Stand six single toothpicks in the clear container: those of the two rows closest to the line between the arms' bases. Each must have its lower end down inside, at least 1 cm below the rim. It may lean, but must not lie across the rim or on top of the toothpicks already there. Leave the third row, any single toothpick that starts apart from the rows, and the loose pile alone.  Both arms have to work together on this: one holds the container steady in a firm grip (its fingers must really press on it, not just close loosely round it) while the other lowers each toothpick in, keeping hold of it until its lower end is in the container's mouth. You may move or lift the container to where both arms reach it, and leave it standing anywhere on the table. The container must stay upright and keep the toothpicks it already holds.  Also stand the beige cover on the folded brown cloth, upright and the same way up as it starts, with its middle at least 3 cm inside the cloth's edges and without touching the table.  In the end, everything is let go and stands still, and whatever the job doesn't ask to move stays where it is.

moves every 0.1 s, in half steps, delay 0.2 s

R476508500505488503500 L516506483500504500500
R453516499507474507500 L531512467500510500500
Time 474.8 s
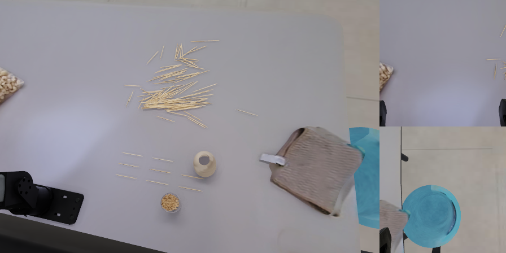C567 R617561287510588547598499482098 L400562332509589545598499483098

R413522499516458512488 L558516439502512500474
R381522500522444515488 L575512418506514501474
R354528496525436518494 L583516407506512499487
R342534496523436521500 L583522405506506499500
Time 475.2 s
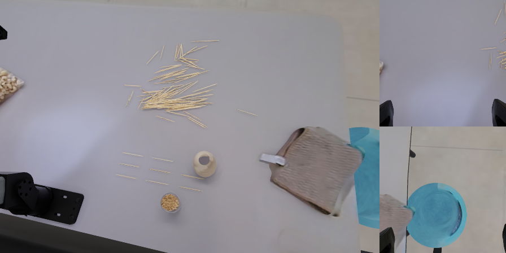C567 R611567287502587549600502493090 L406567326512590541597498476080

R337540492522436523500 L581530407504502499500
R341544490520438523500 L578532411504498499500
R344546487516440524500 L574534414506492497500
R346548485514442524500 L572536416506490497500
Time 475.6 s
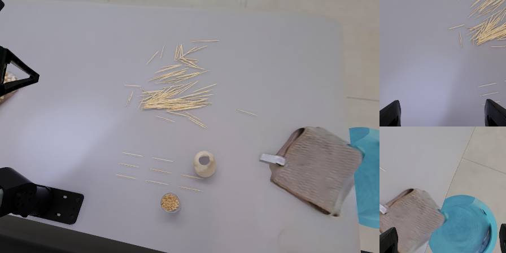C567 R587575288477580556596507529087 L424572307517591539592499460073

R348552482514442524500 L573536418505486495500
R349554478512444525500 L573538422505486495500
R353556476511444523500 L578544424505486495500
R355560475510442523500 L579548423505488493500
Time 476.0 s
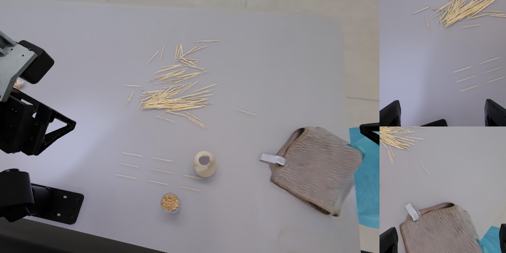C567 R560586288449569552577510563087 L440581288519591537587501450073

R361572474507442519500 L583550423505490491500
R362576472507440517500 L581554423503494493500
R368580469508438515500 L579560423503496495500
R370586469510436515500 L578568424501500496500
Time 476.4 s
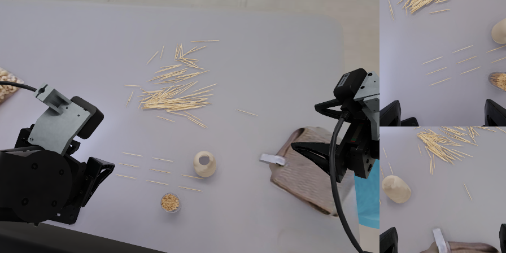C567 R539596288431559542557510581087 L453589275521591537585502448073

R392588466510434515500 L567572433501502496500
R408586465510432515500 L554574443502506498500
R436568465512436514500 L535566462504508499500
R453550467515440516500 L521558477504510501500
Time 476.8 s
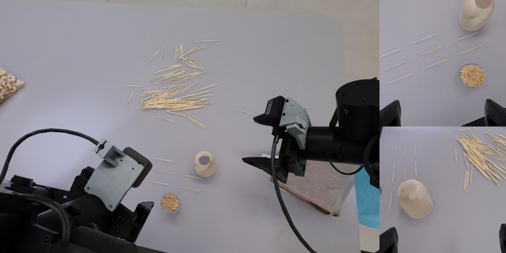C567 R520611288417551523530506595087 L467601261523591535583500445073

R464518477515456516500 L509540491504508501500
R472500488512470514500 L506528497504504501500
R478480499510482515500 L502516500
R480474503508488513500 L502508500
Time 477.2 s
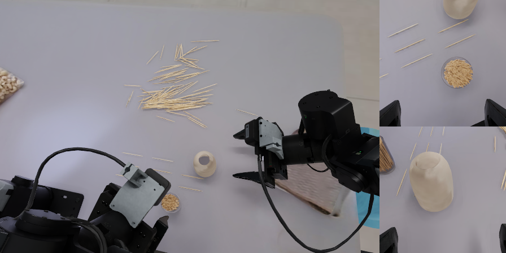C567 R514624283413549504507505600087 L471611257525591534582500442073

R484474504505490509500
R484478504505492507500 L504500499
R484478504505492507500 L504500499
R485476506505494507500 L504500497
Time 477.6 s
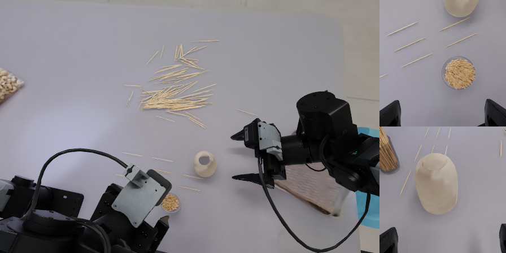C567 R514624283412547502504504600087 L470612257524591534582500442073

R485476506505494507500 L504500499
R485478506505494507500 L504500499
R485478506505494507500
R485478506503494508500
R485478506503494508500 L504500499
R485478506505494507500
R485478506505494507500
R485478506503494508500
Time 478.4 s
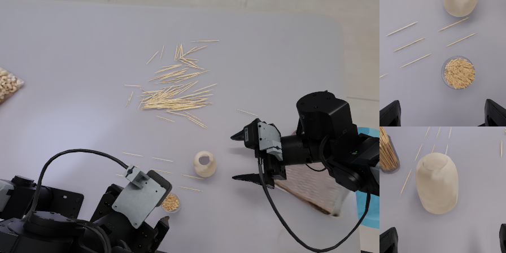C567 R514624283412547502504503600087 L471612257524591535581501442073

R485476506505494507500
R485478506505494507500
R485478506503494508500
R485478506503494508500
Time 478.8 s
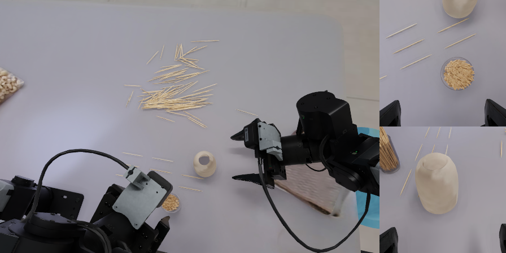C567 R514624283412547502504503600087 L471612257525590536581501441073

R485478506505494507500
R485476506505494507500
R485478506503494508500
R485478506505494507500
R485478506505494507500
R485478506505494507500
R485478506503494508500
R485478506503494508500 L507486493
R488480504503494508500 L512470486
R490484501503494506500 L522484485
R490484501503494506500 L534502487497498492500
R470490501503496506500 L529528502
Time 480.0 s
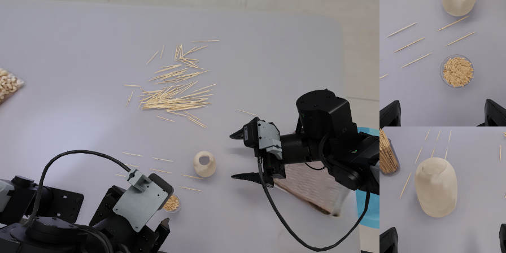C567 R513624283411546501503503600087 L471611256523590536580503440073

R449496498503496506500 L524540513
R434504494 L512552525
R433510496 L505560534501498506500
R434512504 L503562536501498508500
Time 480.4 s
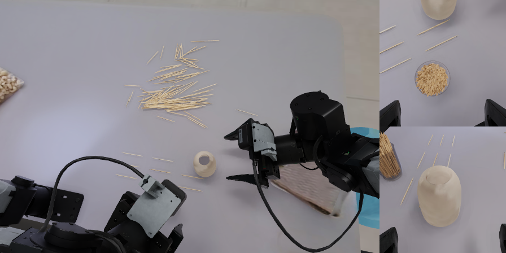C567 R509624282410544500500501600087 L477615255528590534580498440073

R432512508 L503560534501500508500
R443510511 L500552528501500508500
R453508509 L498544525499500506500
R467502511 L496530517
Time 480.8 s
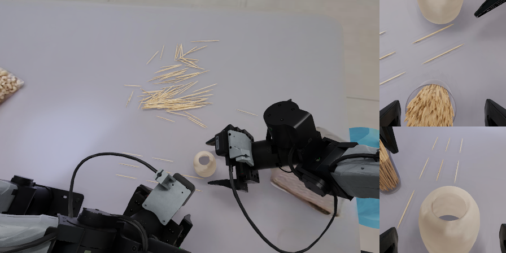C567 R499627281410544498498501600087 L480624259528589535580499440073

R475498510 L494520515499498506500
R481494511500504502494 L493514509497498505494
R485492508500502502494 L493510509497498505494
R485492508500502502487 L493508509496498503487
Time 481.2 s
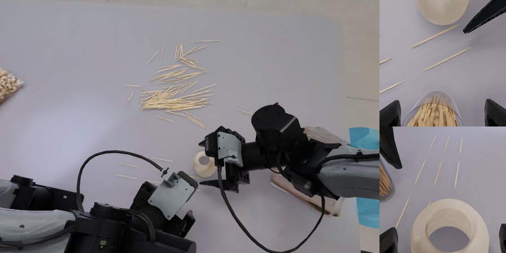C567 R496629281411545499500502600085 L480628260527589536580500440072

R487492506500502502487 L493508507496498503487
R487492506500502502487 L493506507496498503487
R487492506500500502487 L493506507496496503487
R487492506502500502487 L495506507496496503487
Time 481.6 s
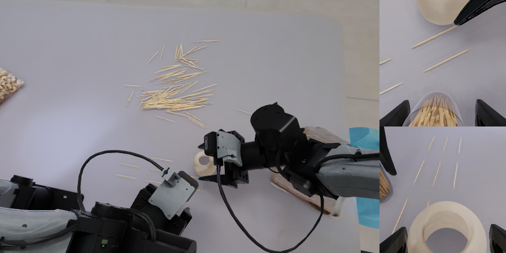C567 R495629281410545499500502600068 L480629261527589536579501439055

R486492504502500502487 L493506507496496503487
R488494504500500502490 L493506507496496503489
R488494504500500502494 L493506507496496503493
R488494504500500502495 L493506507496496503494
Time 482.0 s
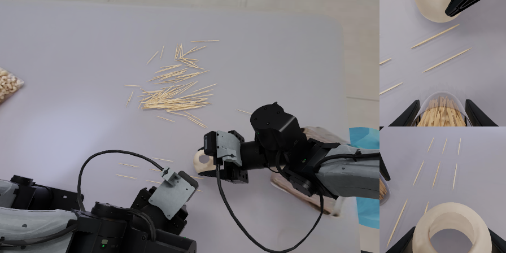C567 R495629281410544500500502600050 L480629261527589536579501439039

R488494504500500502495 L493506507496496503494
R490482503500500502504 L493492507496496503504
R492468501 L491480505
R498442500 L490452503
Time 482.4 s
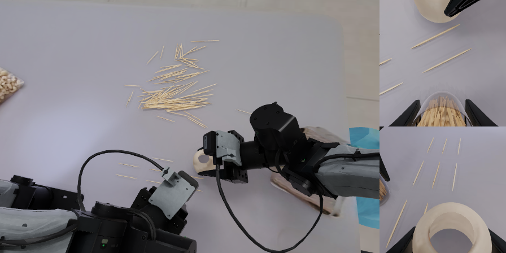C567 R495629282410544500500502600050 L480629261527589536579500439039

R502414498 L494424501
R527394504507510507500 L529402520495508491500
R552386512512518510500 L563390541493518483500
R591416513507526507500 L577408571496530484500
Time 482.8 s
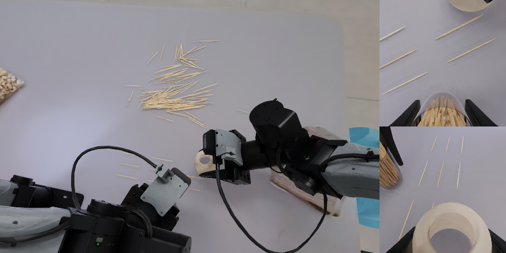C567 R496624280412547498501505600050 L475626262519591537579508440039

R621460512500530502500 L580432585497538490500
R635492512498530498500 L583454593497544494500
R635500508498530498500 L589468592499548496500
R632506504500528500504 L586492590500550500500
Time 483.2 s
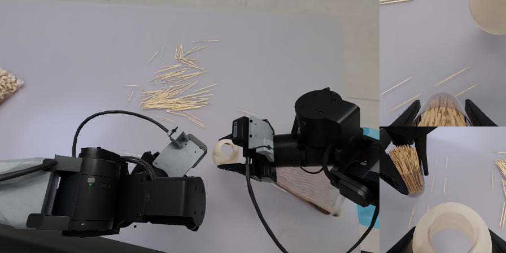C567 R512611283411543513515501599044 L487614278529590532574500433039

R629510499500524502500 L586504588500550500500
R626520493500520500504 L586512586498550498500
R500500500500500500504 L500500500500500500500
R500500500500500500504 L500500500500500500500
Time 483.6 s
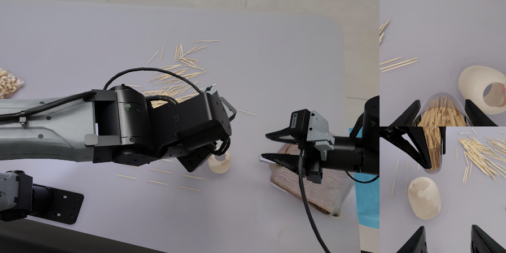C567 R531612285415544528532502595038 L497617294531591527562501422038

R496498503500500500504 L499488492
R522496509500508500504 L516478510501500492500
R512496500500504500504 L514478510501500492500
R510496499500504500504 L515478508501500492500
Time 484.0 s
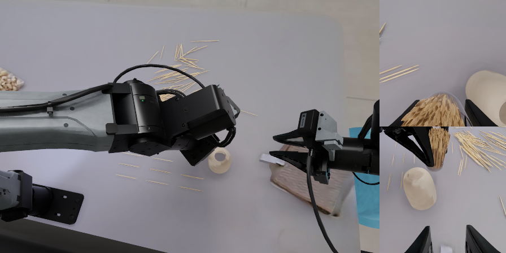C567 R533613286415545528532503595028 L497620295529592525560503420038

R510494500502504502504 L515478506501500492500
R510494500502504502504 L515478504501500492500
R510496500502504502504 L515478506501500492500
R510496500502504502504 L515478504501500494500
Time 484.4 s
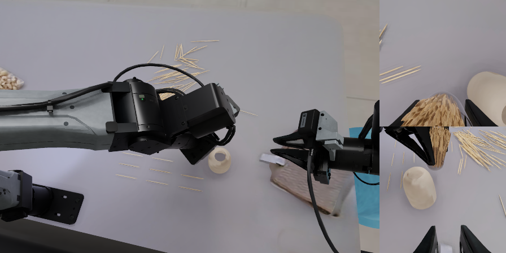C567 R533613285415545528533503595020 L497620295529592525560503420039

R510496500500504500504 L515478504501500494500
R510498499500504500504 L515478506501500492500
R510496499500504500504 L515478506501500492500
R510496500502504502504 L515478504501500494500
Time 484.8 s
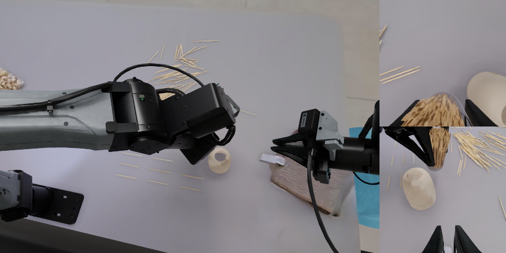C567 R533613285415545528533503595010 L497620295529592525560503420038

R510496500502504500504 L515478504501500494500
R510498499500504500504 L515478506501500492500
R510498500500504500504 L515478504501500492500
R510498499500504500504 L515478504501500494500
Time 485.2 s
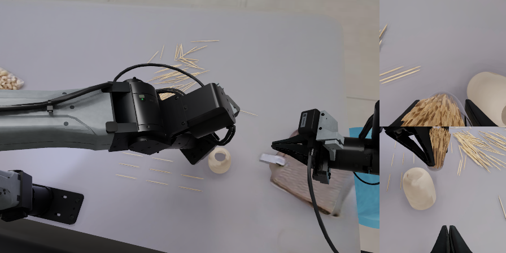C567 R533613286415545528533503595002 L497620295529592525560503420038

R510496499 L515478504501500494500
R510498499 L515478506501500492500
R501496496497514494540 L519474517501506492500
R491496491494526487540 L521470529500514490500
R472502488491534481540 L533466546500520488500
R460508492491542479540 L547466554500524486500
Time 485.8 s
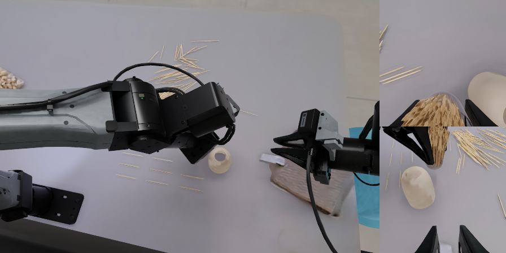C567 R532613284418548530536503593040 L497620297529592525559503419038

R446520504492550477534 L561474556500526486500
R435522514494554477514 L562486551500528488500
R435538528492558477500 L561500543499528490500
R441544535492560477500 L561508539498528488500
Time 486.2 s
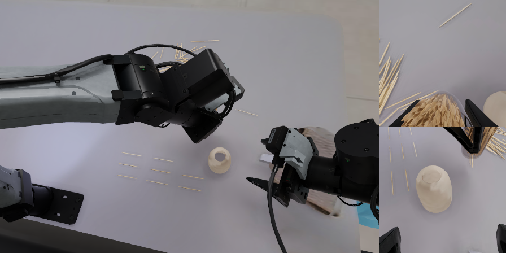C567 R522616278427559535545503589083 L501619306534591523553502415038

R452540546498548486500 L555516530498522488500
R460532546503534495500 L544520522499516490500
R474522544506522501500 L534516511499510492500
R478516532504514501500 L530510510501508492500
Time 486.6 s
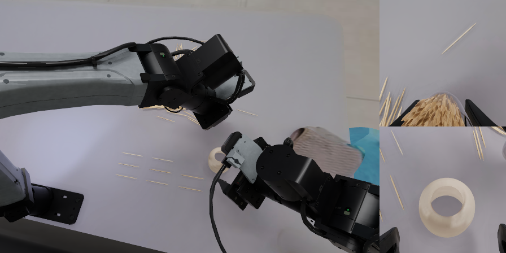C567 R509626281444569545563500577084 L508625313538591518544500410038

R485504522504508501500 L526502508501504492500
R489496518504506501500 L519500505499504492500
R492490513505504503494 L515498504499502494500
R494490511505504503494 L512496502
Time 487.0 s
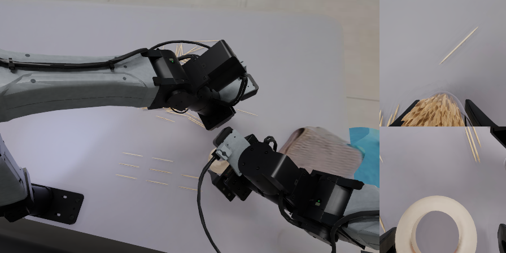C567 R507630284447570548566500575084 L510628313539590518542500409038

R495490509504504501487 L508496501
R497492509502504502487 L508496501
R497490509502504502487 L508496501
R497492509502504502487 L509496503
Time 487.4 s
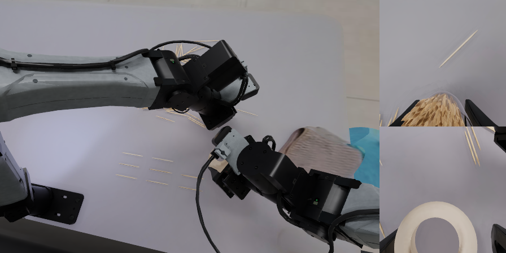C567 R507630284446569548567499575070 L510628314540590518542500409038

R495490509502504502487 L508496501
R497492509502502502487 L508496501
R497492507502502502492 L508496501
R499494506 L508496501
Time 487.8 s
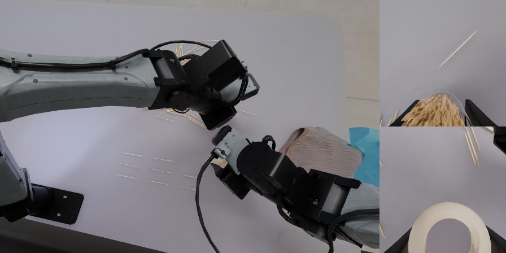C567 R506630284446569549567500574051 L510628314540590518542500409038

R499492506 L508496501
R499492506 L508496501
R499480506502502502504 L507496503
R501466504 L507494503
R503440504 L507492503
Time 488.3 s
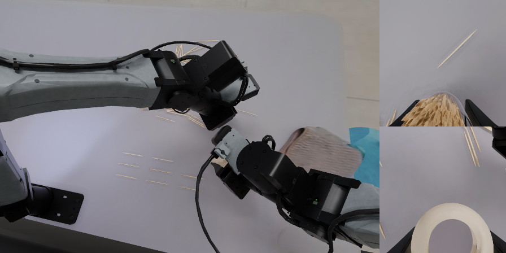C567 R506629284446569549567500574049 L511629313540590517542499409038

R504412501505502503500 L507492503
R526390508507510509500 L507492503
R546382513510518513500 L507492503
R587406515510526511500 L507492503
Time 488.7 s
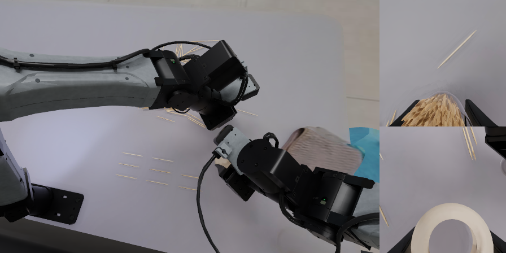C567 R509626283450573546567499574049 L511629313541590517542499409038

R616436519509530507500 L507492503
R644478515504532501500 L505492503
R651504508502532498500 L502494502
R648518504502530498500
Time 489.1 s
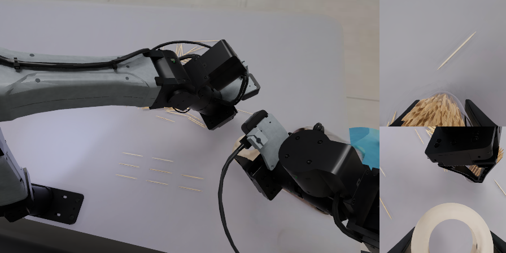C567 R524611284452568555575500566049 L511628314541589517541499409038

R644522503502528500500
R637536500502524498500
R631548495500522498500
R606558490499518496500
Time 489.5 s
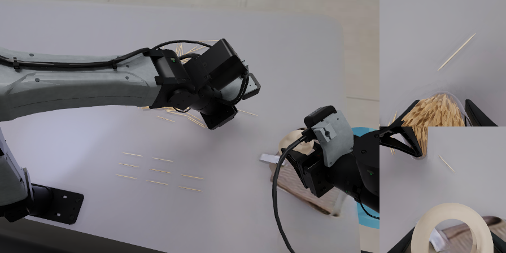C567 R545612286462567563585500552049 L511628314541589517541499409038

R583560489500516498500
R555558492500508498500
R541556490
R525548490
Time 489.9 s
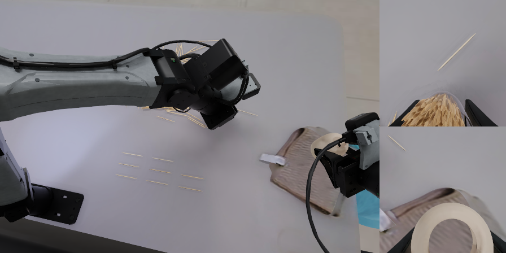C567 R562620286471567568592499540049 L511628314541589517541499409038

R516548487496496499500
R510540486496496499500
R508534487496496499500
R508524489
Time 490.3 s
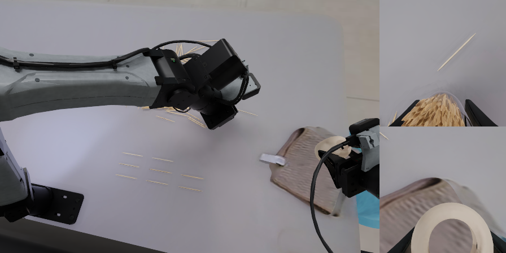C567 R566626286472567569592499538049 L511628314541589517541499409038

R508518489
R508516489
R508516489
R508516489
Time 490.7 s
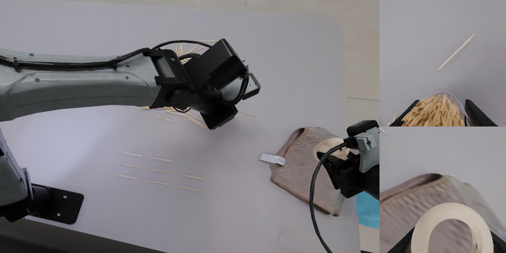C567 R566628286471567569592500539049 L511628314541589517541499409038

R508516489
R508516489
R506516489
R506516489
R506514489
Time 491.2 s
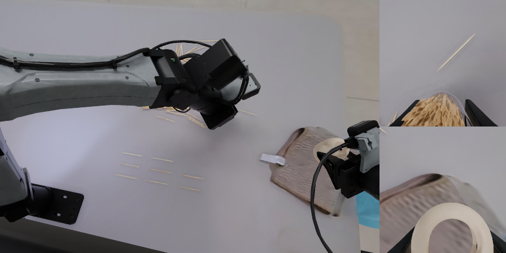C567 R566628286470566569592500539049 L511628314541589517541499409038

R506514489
R506514489
R506514489
R506514489
R505514491
R505514491
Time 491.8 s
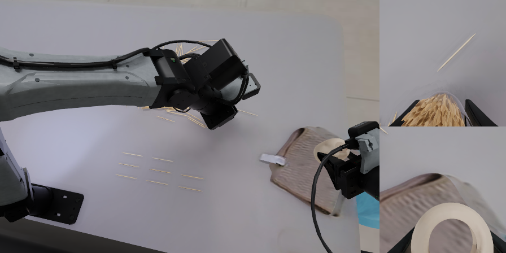C567 R566628286470566569592500540049 L511628314541589517541499409038

R505514491
R505514491
R505514491
R505514491
R505514491
R505512493
R503510493
R503510493 L498504498500500502500
R503508493 L495510497501500504500
R503510493 L493514497
R503508495 L493516497501500506500
R503510493 L493518497
R503508493 L493520497
R503508493 L493520497
R503508495 L493520495
R503510495 L493520495
R503510495 L493520497
R503508493 L493520495
R505508493 L493520495
R503508493 L493520495
R503510495 L493520495
R503510495 L493520495
R503510493 L493520495
R505508493 L495520495
R505508493 L493518497
R503508495 L493518497
R503510495 L493518497
R503510495 L493518497
R503508493 L493518497
R503508493 L493518497
R503508495 L493518497
R503508495 L495516497
R503508493 L495512497
R503508495 L495512497
R503508495498500498536 L494512499498500502535
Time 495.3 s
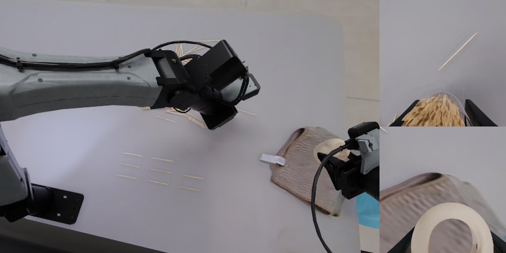C567 R566628286470566569592500540049 L511629314541590518541499409038

R503508493498500498536 L494512499498500502535
R500496502502500500519 L493510497498500502519
R494478515509500503500 L495510495
R494480515509500503500 L495510495
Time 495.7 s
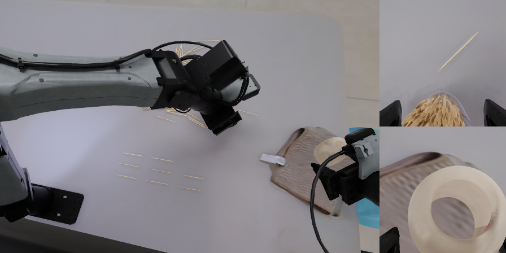C567 R567632283472570565592499540084 L511629314541590518541499409072

R494478515507502503500 L493508497
R496464513507502503500 L489494494
R496446513509502505500 L482480491
R494414515511502504500 L467450483
R491388522513502506500 L454418477
R487360534522502509500 L430386464503500493500
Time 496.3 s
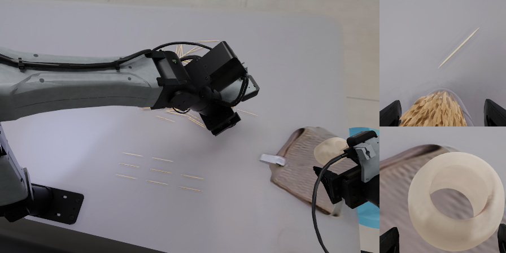C567 R569632279474575561591499540084 L508631313537592516541499409072

R486346539524502511500 L412370455504500489500
R455348547531494518500 L388396440504512499500
R422346558540488524500 L378428431501522510500
R385376566543484528494 L372468426499536520494
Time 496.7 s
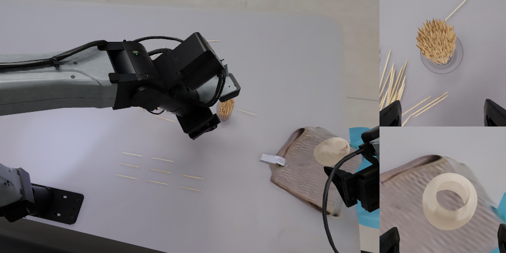C567 R569620279473574562591499541084 L496617307536592516541499409072

R365406569541484528494 L371490422498548527494
R362450567534488525487 L375514422496554529487
R366470567532490526487 L379528423496558527487
R372492566530490526491 L399544430494558527487
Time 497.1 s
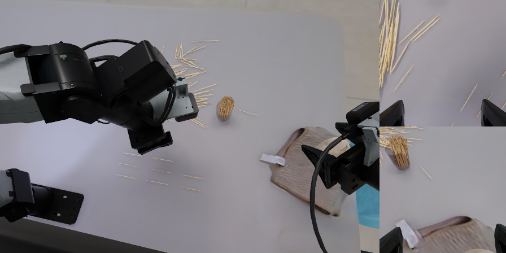C567 R550608289456556570585500553076 L473613296524597510526503404065

R378516561528490524500 L412552438494560529487
R395536552526488522500 L443550456494554525487
R408546546526486522500 L457546468493548523487
R431536537528484522500 L475536482496532515487
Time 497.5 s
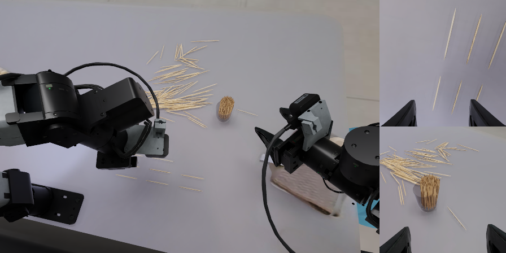C567 R529612299444537574580501560065 L457622287507600502498502400044

R441530525528480522500 L482534487498520510487
R452508519523482517500 L493518491499510504488
R460502516514488510500 L495508493498506502493
R470478519512494510500 L495502493
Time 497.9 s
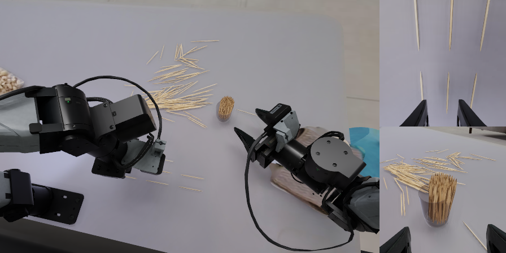C567 R521625303435522573575500567065 L453628284499600499482499402023

R475464520512496512500 L495502493
R477462520510498513500 L495502493
R479462519510498511500 L495502493
R479462519510498511500 L495500495
